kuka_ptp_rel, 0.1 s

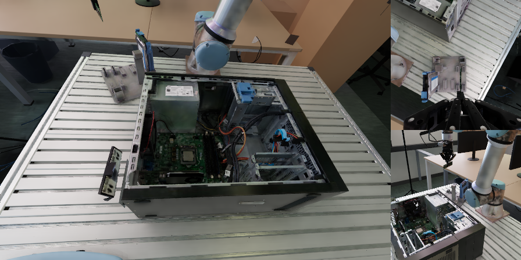R joints -1 -107 112 -95 -89 61, 128 -366 276, 0 0 -100, 47 -88 0, 3. Camera 734 -124 485, -59 11 -80, 5 99 10

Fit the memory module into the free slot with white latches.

PTP_REL {A1 2.13, A2 0.50, A3 -0.14, A4 -0.35, A5 -0.01, A6 -2.27}
GRIP(0.0)
